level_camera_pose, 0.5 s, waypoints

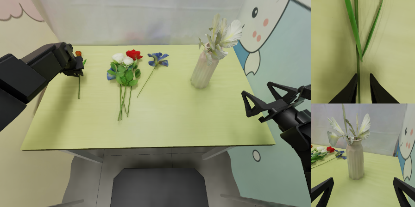R 327 359 255, -35 9 93, 94 0 35, 99. L -377 528 467, -5 98 19, 97 0 26, 20. Base. Camera 547, 0 87 49, 100 0 0
R582590314465509593594500535099 L406632367495598519597500526020 B500500500

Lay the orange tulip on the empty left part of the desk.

R582590314465509593594500535100 L409625366494598519595501530022 B500500499
